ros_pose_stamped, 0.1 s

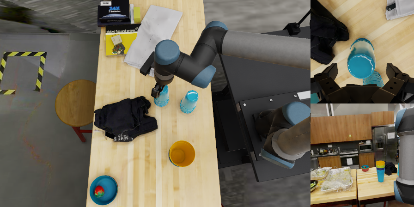R 499 -225 179, 0 0 -100, -68 -74 0, 85. Camera 591 101 1026, -5 -29 -96, -98 18 0
pose: {position: {x: 0.4991, y: -0.2253, z: 0.1793}, orientation: {x: 0.931, y: -0.364, z: 0.002, w: 0.000}}
gripper: {position: 0.0848}

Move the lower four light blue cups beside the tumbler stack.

pose: {position: {x: 0.4999, y: -0.2256, z: 0.1601}, orientation: {x: 0.932, y: -0.364, z: -0.001, w: -0.001}}
gripper: {position: 0.0849}
